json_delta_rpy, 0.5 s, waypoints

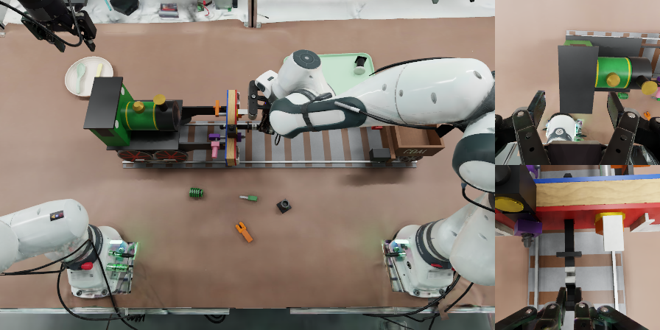R 387 -25 138, -1 26 -96, 100 0 -1, 10. L 444 452 457, 0 0 -100, 3 -100 0, 70. Camera -92 21 1039, 35 1 -94, 0 -100 -1

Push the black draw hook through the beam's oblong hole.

{"right": {"position": {"x": 0.3, "y": 21.1, "z": 1.2}, "rotation": {"roll": -0.8, "pitch": -0.9, "yaw": -0.2}, "grip": 0.00}, "left": {"position": {"x": -0.2, "y": -0.1, "z": -0.1}}}
